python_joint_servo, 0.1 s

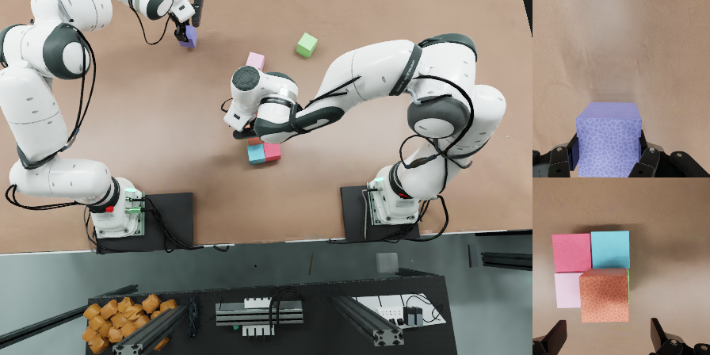R joints 42 15 26 -122 -12 137 -109, 213 4 152, 2 0 -100, -11 99 0, 89. L joints -5 42 -22 -93 21 132 63, 641 253 80, 1 -1 -100, -99 16 -2, 59. Camera -200 -25 1242, 20 -1 -98, -5 -100 0
right.servo_j([0.736, 0.261, 0.456, -2.135, -0.206, 2.384, -1.910])
right.gripper.move(0.089)
left.servo_j([-0.090, 0.728, -0.385, -1.620, 0.359, 2.309, 1.102])
left.gripper.move(0.059)

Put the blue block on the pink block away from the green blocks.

right.servo_j([0.655, 0.169, 0.461, -2.189, -0.121, 2.345, -2.019])
left.servo_j([-0.094, 0.602, -0.420, -1.783, 0.340, 2.327, 1.024])
left.gripper.move(0.019)
